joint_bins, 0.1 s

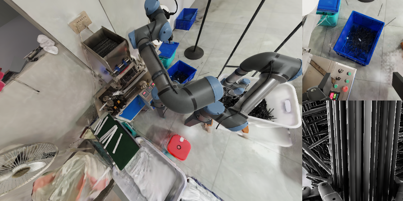R joints -112 -156 -102 -26 87 -17, 412 -551 376, -24 2 -97, -10 -99 0, 72. L joints -46 -54 -112 -86 70 41, 373 267 1103, 46 -4 -89, -4 -100 2, 88. Camera -305 32 1575, 30 29 -91, 36 -92 -18

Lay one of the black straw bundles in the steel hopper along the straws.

126 139 123 121 134 127 94 128 128 128 128 128 128 255
